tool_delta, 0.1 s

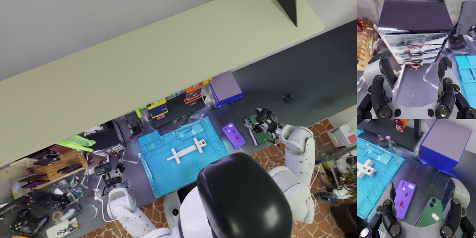R 361 1029 293, -67 49 56, 63 -2 78, 89. L -342 1083 86, -36 36 86, 92 1 38, 75. Camera 1228, 0 96 27, 100 0 0

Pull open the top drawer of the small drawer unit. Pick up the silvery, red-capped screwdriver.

R496460565506510499478 L500499506501503498495
